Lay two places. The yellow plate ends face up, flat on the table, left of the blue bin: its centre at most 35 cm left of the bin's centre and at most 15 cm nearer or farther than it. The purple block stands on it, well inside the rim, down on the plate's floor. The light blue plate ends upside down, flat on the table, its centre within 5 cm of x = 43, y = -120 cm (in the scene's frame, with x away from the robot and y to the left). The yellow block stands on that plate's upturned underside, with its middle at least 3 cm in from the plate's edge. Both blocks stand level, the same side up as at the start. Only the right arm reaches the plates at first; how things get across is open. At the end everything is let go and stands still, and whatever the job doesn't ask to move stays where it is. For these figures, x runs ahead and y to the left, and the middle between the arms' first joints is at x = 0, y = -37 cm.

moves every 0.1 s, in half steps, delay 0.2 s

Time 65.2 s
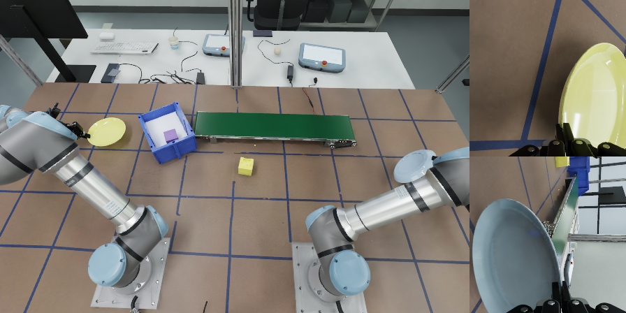C559 R703714374419530551474405516005 L324743426561577520573436523005

R500508504502500506495 L504516500
R498508504502500506495 L504516498
R498508504502500506495 L504516498
R498508504502500506495 L504516498
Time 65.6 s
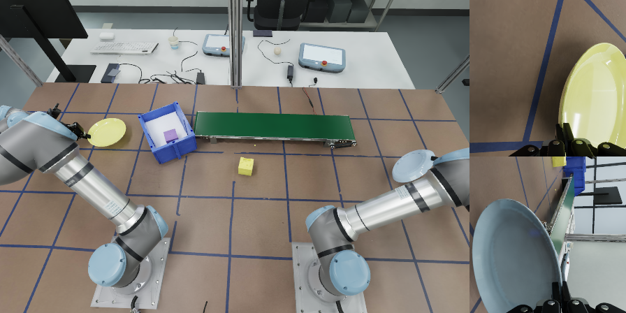C559 R703715374419527551477404514005 L324744426561577520573436523005

R498508502502500506495 L504514498
R498506502 L504514500
R500504500 L504512500
R500504500 L504510500
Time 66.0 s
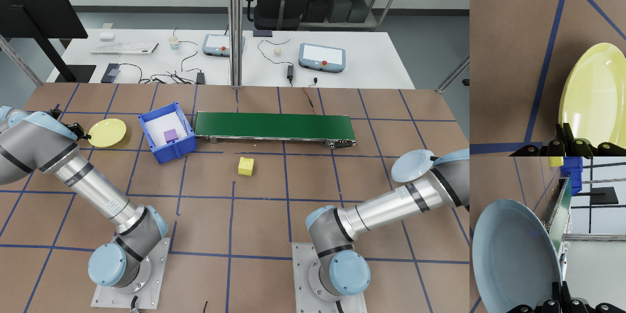C559 R703716375418525551479403514005 L324745426561577520573436524005

L504510498
L504508498
L504508498
L504506500
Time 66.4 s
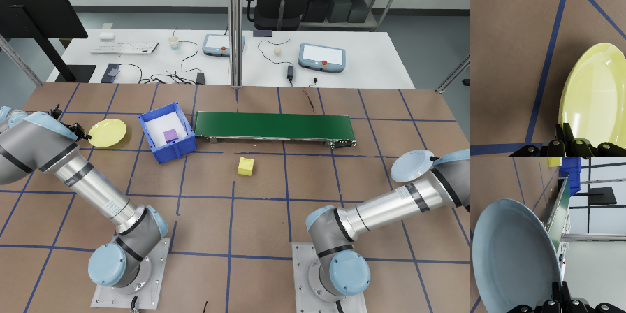C559 R703716375418524551479403513005 L324745426561577520573436524005

L502506500
L502506500
L502506500
L502504500
L502504500
L502504500
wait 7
R506502496498500496514 L500504500
R512506493496500490507 L498508498
R519510487491500486514 L498512498
